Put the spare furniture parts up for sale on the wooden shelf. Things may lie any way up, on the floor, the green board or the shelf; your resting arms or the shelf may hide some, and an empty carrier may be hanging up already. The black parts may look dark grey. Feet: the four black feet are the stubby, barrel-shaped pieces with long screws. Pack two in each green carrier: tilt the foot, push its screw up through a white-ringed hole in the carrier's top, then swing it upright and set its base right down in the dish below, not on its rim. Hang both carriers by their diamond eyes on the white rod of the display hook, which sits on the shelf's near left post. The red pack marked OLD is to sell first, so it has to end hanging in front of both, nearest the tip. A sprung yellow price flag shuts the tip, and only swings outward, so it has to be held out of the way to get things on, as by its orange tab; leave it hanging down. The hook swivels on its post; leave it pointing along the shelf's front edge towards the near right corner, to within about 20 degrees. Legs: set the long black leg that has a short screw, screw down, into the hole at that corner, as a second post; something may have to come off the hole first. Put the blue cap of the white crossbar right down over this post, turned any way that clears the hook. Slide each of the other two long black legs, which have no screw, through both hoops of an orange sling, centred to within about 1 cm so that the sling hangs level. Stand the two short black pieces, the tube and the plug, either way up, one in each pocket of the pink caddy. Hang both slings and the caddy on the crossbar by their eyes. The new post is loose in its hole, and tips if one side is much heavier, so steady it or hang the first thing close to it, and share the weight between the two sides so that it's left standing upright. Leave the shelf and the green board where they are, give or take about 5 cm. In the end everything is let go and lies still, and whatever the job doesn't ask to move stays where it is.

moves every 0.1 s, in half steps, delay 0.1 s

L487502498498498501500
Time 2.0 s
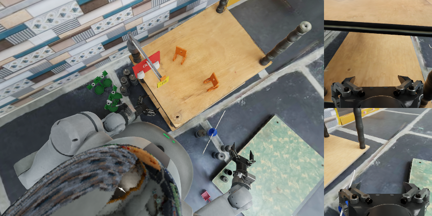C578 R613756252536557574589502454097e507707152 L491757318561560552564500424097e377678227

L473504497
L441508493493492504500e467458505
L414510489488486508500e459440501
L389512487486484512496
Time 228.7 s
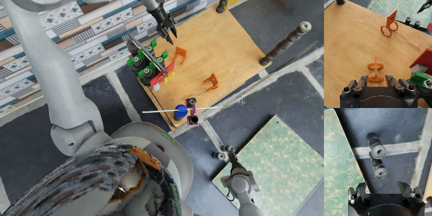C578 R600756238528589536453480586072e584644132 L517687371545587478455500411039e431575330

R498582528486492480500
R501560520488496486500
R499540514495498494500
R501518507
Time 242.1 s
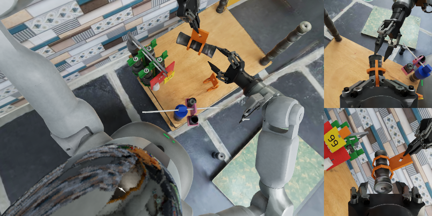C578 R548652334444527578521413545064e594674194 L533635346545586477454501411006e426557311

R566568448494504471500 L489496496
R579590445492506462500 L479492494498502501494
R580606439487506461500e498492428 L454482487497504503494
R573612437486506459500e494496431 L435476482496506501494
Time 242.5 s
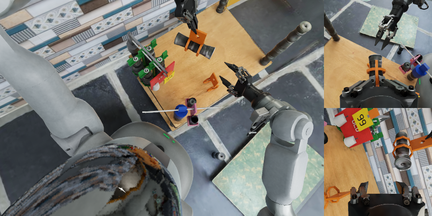C578 R562667324454542578503413549064e596671181 L530634344543587476453499412006e423557310

R565610434485506461500 L418470472494508500494
R558608429483506462500 L408470463493510501494
R546612421480508464500 L410474448494512500494
R534614413477508467500 L414478440496514498494
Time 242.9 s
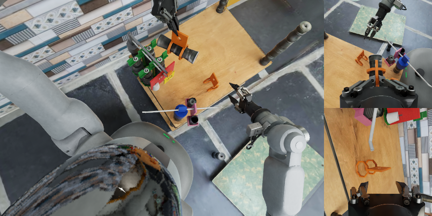C578 R576690310474562574481421559064e594669168 L512628337541586470447495415006e410559305

R521608405477506470500 L419490424496516498494
R515606400477506473500e478482432 L427496418499516498494
R507604394477506473505e477480433 L433508410500520497494
R502598395478504474505 L437516409502520496494e430526449
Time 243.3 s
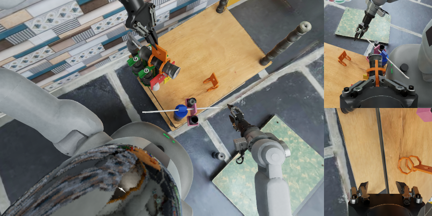C578 R581713291493577563468438572065e591664154 L496625322538585464438495422006e395562296

R498596393478502477500 L438526416502520496494
R496600390479500479500 L442532423503522497494
R496600388480498477500 L451534440502518499494
R497600386480498477500 L460530453500514500494
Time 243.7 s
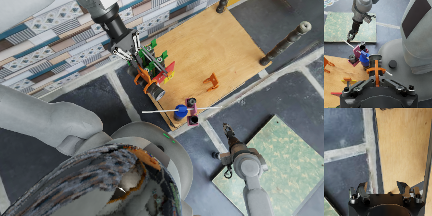C578 R583733270510585552460456580069e587658142 L485630306535585460426499433006e386563282

R496600388479498479500 L455538457500518500494e529460417
R494602389478498477500 L447548456503522500494
R497604395479496476500 L440562451501528502494
R496606398479496476500 L437570451501532502494e475516487
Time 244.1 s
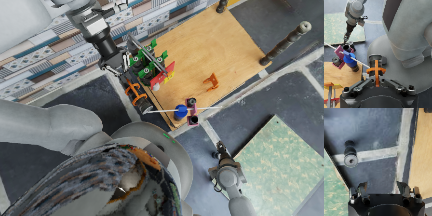C578 R584752248526588540452476584069e584654136 L475639297529586457417501445006e389558269

R501596418479496479500 L447580453500536500494
R498586439483496483500 L456586458500538500494
R502558469488496486500e477548501 L479584466500536500494
R500542482489498491500e479544503 L497580471500532500494
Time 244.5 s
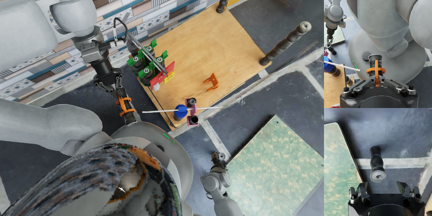C578 R586770233540587530446496584069e581660136 L464655289516587453405501469006e385561273

R504516502 L517574480498528501494
R501506504 L532570485498526501494
L536552493500520500494
L533534493498514501494
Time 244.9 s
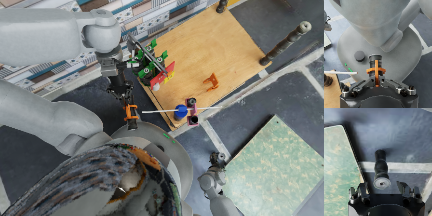C578 R586773232542586527446500584069e579665136 L467669287507587452401500486006e390561288

L527522498500508500494
L523516502500504500494
L513508502
L505502503
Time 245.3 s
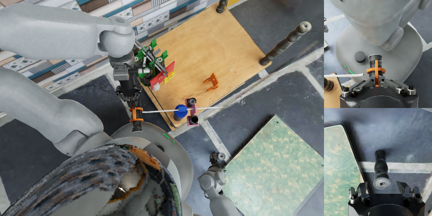C578 R586773232542586527446500584069e579665136 L473675285503587451400500494006e398561298

L503500503
hold
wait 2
L511498501
L521496500
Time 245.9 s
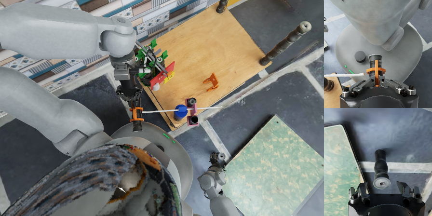C578 R586773232542586527446500584069e579665136 L473675286503587451400500494006e399561299

L527494501
L527496501
L516498500e506502510
L513500500e503504510
